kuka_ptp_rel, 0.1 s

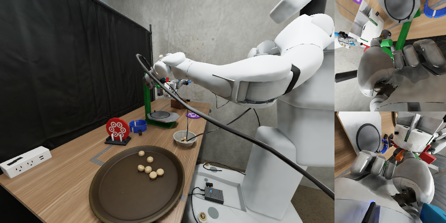R joints -43 -4 1 -117 -25 -50 54, 596 -62 267, 12 97 -20, -81 21 54, 27, tips -20 -139 243, -18 -176 244, -3 -140 142, 17 -141 135, 35 -148 125. L joints 18 56 37 -110 -9 16 -25, 607 65 301, -6 -64 -77, 100 -3 -5, 40, tips -62 141 224, -61 191 226, -30 149 127, -9 151 124, 10 157 116. Camera 279 780 407, 33 -88 -34, -94 -35 -1

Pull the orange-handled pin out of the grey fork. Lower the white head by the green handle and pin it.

R: PTP_REL {A1 0.00, A2 0.07, A3 -0.08, A4 -0.03, A5 -0.08, A6 -0.03, A7 -0.11}
R: GRIP(0.0)
R: SET_thumb({thumb_x 2.7, thumb_y -5.3, thumb_z -2.1})
R: SET_index({index_x 2.0, index_y 6.4, index_z -2.3})
L: PTP_REL {A1 -0.09, A2 -0.19, A3 0.04, A4 0.09, A5 -0.23, A6 0.28, A7 -0.29}
L: GRIP(0.0)
L: SET_thumb({thumb_x 4.9, thumb_y 9.7, thumb_z -2.8})
L: SET_index({index_x 4.5, index_y -11.9, index_z -2.8})
